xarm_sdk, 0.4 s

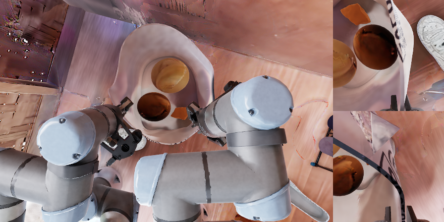R 423 -87 321, -30 16 -94, -49 -87 0, 22. L 387 145 316, 5 9 -99, -88 47 0, 10. Camera 480 -43 899, -7 10 -99, 31 -94 -12
right.set_servo_cartesian([422.9, -87.4, 321.1, 179.7, 20.0, -29.2])
right.set_gripper_position(212)
left.set_servo_cartesian([386.7, 145.3, 316.0, -179.9, 6.0, -118.1])
left.set_gripper_position(95)

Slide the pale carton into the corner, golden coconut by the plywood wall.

right.set_servo_cartesian([425.5, -88.0, 327.3, 179.8, 19.9, -29.2])
right.set_gripper_position(4)
left.set_servo_cartesian([389.9, 145.6, 316.0, -179.9, 6.1, -118.1])
left.set_gripper_position(4)
